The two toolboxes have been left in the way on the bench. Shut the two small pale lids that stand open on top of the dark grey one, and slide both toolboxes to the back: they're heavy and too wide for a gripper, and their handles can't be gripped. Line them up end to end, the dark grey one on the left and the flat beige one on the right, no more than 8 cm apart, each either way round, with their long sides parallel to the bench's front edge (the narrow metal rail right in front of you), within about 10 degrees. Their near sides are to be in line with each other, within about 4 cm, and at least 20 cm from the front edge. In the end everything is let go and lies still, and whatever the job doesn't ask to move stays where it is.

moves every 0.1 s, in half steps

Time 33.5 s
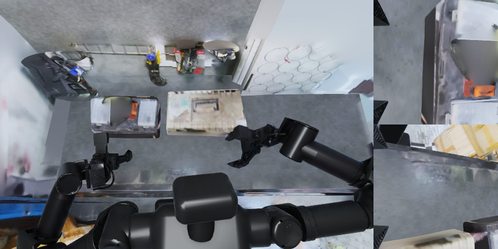C571 R540756304441580490501513599103e637682255 L422766312500588548600500500104e387717214

R503498503
hold
hold
hold
hold
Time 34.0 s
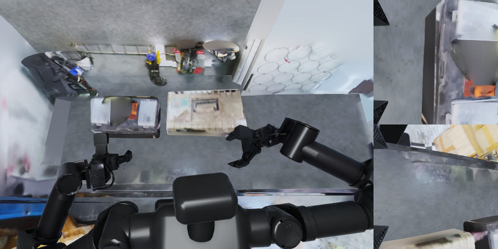C571 R540755304441580490502513599103e637682254 L422766311500588548600500500104e387717214

hold
hold
hold
hold
hold
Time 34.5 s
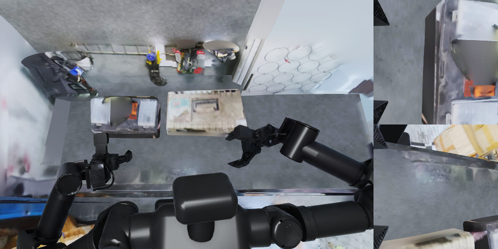C571 R540755304441580491501513599103e637682254 L422766311500588548600500500104e387717214

hold
hold
hold
hold
hold
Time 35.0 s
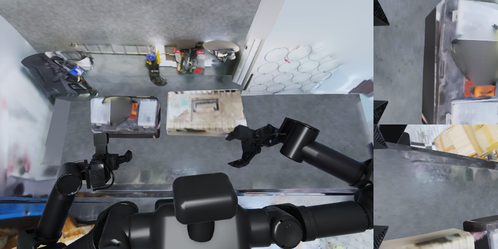C571 R540755304441580491501513599103e637682254 L422766311500588548600500500104e387717214

done
